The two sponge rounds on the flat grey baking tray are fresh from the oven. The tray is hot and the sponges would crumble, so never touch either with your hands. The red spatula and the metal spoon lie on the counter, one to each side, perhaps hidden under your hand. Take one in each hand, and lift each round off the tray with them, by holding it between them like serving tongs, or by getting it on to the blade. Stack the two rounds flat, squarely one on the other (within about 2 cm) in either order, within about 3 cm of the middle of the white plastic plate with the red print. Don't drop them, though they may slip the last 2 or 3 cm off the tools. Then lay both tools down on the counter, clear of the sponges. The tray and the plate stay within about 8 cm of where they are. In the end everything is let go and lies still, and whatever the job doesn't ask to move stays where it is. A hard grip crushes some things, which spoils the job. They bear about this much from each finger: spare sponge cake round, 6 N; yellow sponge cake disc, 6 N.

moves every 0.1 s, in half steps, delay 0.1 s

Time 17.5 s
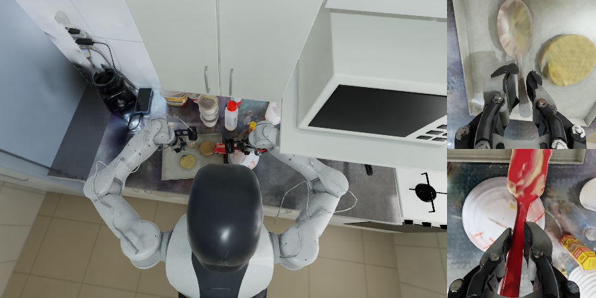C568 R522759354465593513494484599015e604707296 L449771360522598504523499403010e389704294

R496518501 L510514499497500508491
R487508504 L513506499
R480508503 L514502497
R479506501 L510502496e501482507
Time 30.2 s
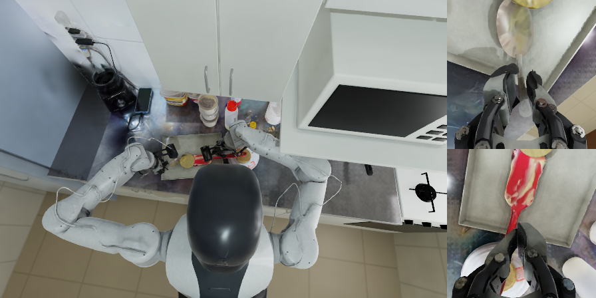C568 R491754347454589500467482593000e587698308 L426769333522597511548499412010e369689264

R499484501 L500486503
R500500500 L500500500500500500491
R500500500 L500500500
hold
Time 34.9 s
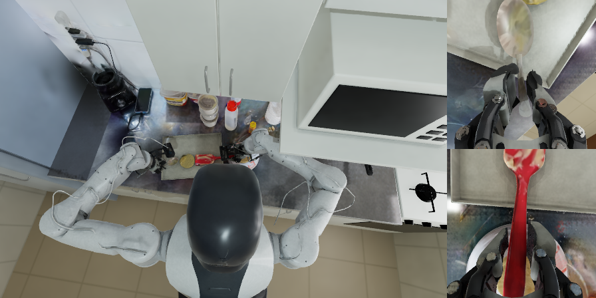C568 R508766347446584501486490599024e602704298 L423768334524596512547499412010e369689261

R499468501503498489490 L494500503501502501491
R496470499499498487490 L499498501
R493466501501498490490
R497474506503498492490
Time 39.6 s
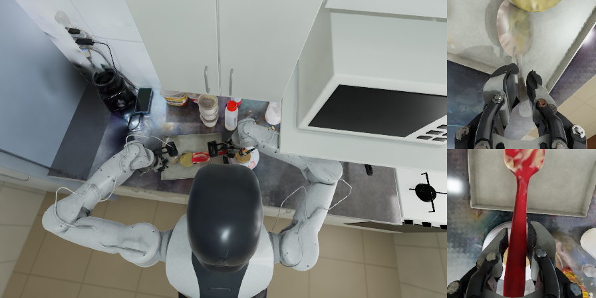C568 R504752347461592502486492599024e596691304 L429767335523597511543500410010e370690267

R551502486500512500490 L544500518500512500491
R562502483500514500490 L557500522500514500491
R569502479500514500490 L562500525500516500491
R548502486499510499490 L542500517500510500491
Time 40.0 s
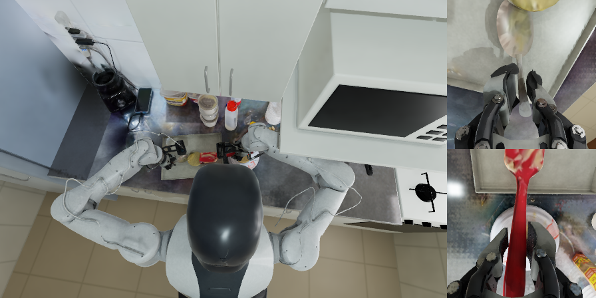C568 R515752343460592506495492600024e605692297 L441767339525597508534500406010e374692275

R547502487499510499490e534514469 L541500515500508500491
R558502484500514500490e544516456 L555502521501512501491
R561504484500514500490 L558500521501514501491
R561504484500512500490 L558500521500510500491
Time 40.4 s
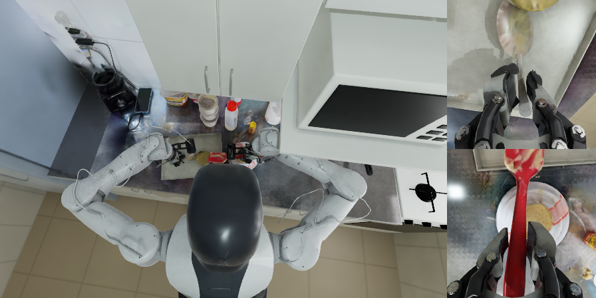C568 R526752340461592509503492600024e614693289 L451767342525597507526500403010e379694284

R565504488500512500490 L564502521500510500491
R566502490500512500490 L567502518500510500491
R564502490500510500490 L564500518500510503491
R566502490500510500490 L567500521500510503491
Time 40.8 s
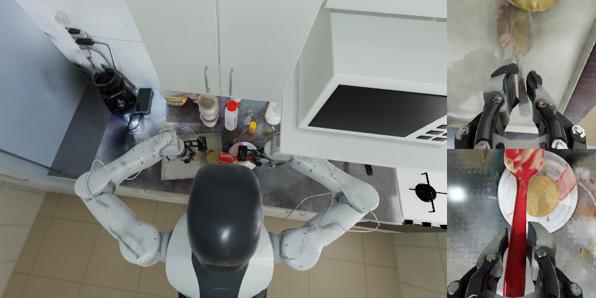C568 R539753338462592511510492599024e621694279 L464767346525597505519500402010e387695294

R565500491500512500490 L567502518500508500491
R565500491500512500490 L564502518500508500491
R566502490500510500490 L565502520500510500491
R559502491499510499490 L561502518500510500491
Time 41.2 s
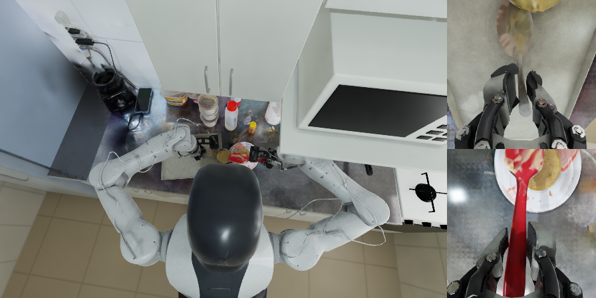C568 R552753336463592514518492598024e627694268 L478767350526596503511500401010e398696303

R558502493501512499490 L559504517499508501491
R562500491501510499490 L564502518500508503491
R544500493500508500490 L544502513501506501491
R538500496500508500490 L537504511501506501491
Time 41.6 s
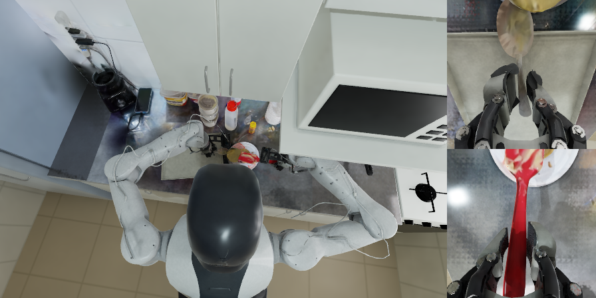C568 R563753334464592517524492597024e630694259 L490767352526596501505500400010e408697309

R542502494500508500490 L541504515500506503491
R542502494500508500490 L544504513499506501491
R534502497500506500490 L534504511499504501491
R524508501 L520510506e528486511
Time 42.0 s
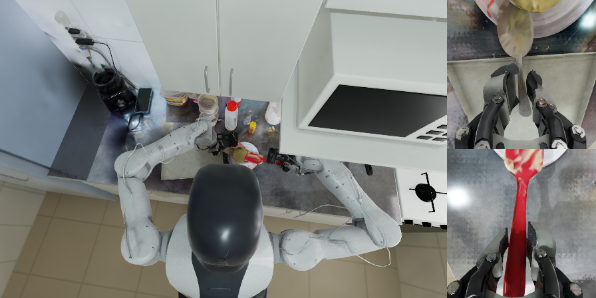C568 R570753333465592518528492596024e631695254 L498767355526597500501500400010e416697312

R518514504 L511512503500502506491e523484508
R508518500 L501514504501500507491
R506520497 L500514503500500506491
R506516497 L494512503
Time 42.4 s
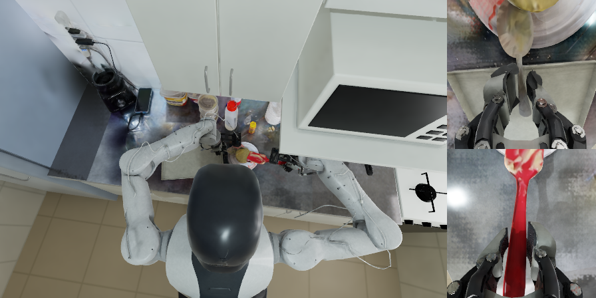C568 R572755333465592519528491595024e631695252 L501769355524597500500500400010e419696313

R507512496 L493510501
R520512491 L487508504
R530514487 L482506507e494488500
R523512491 L484506507e496486501
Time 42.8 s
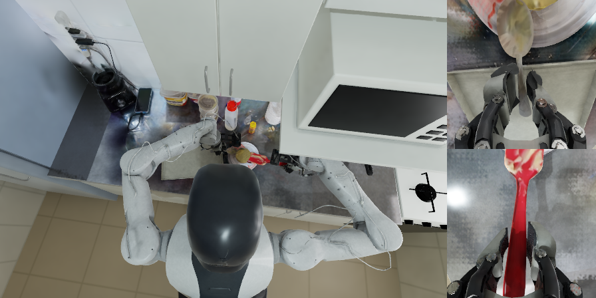C568 R574756332465592519528491596024e631695250 L499770355524597499500499400010e420695313

R518500493 L484496507
R520492491 L484488507
R517480497 L489482506501498499491
R507474501 L494478503501498496491
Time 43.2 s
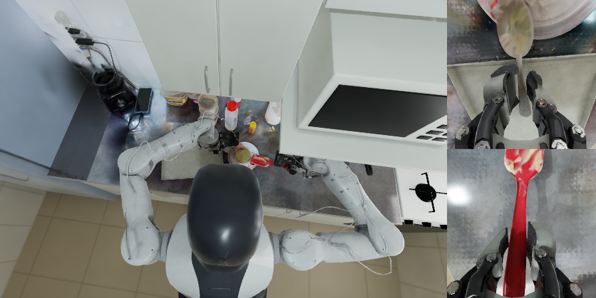C568 R577755330465592518528492596024e632695248 L497768356524597500500500400010e418693313

R504480504 L497484500
R506490503 L497492503500500497491
R504498501
R504500501 L497502503
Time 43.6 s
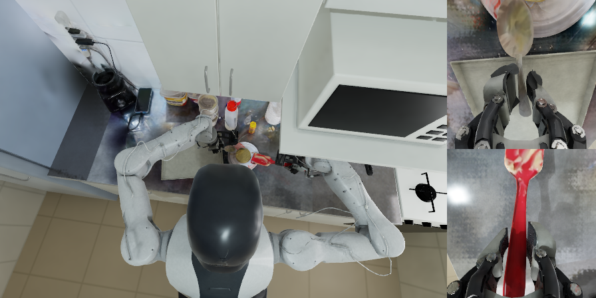C568 R577752330465592518528492596024e632695248 L497765356526597500500500400010e416692313

R504502501
R504502501 L496502501
R504502501
hold
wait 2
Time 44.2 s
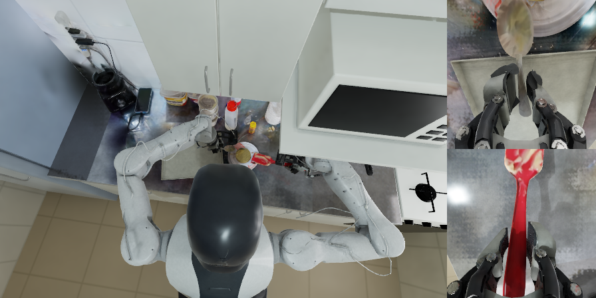C568 R578752331465592519529492595024e632695247 L497765356526597500501499400010e415692312

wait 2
R501494499 L493500499
R503488500500502503490 L483500497500496500491
R504486504501504504490 L465500493501492499491
R509488506503506506490 L448502490501492499491
R510496507503508506490 L436502487500490497491
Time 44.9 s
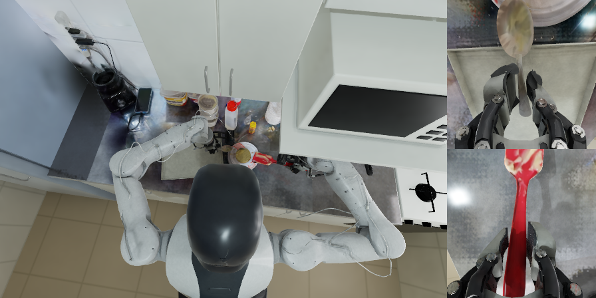C568 R579750331463591520531492595024e632695246 L490765355526596501505500400010e409692310

R511504506504508507490 L432504486501488496491
R510508504503506506490 L436504485501488496491
R510512501500508506490 L438504483500488497491
R508512503501508507490 L433502485500488497491
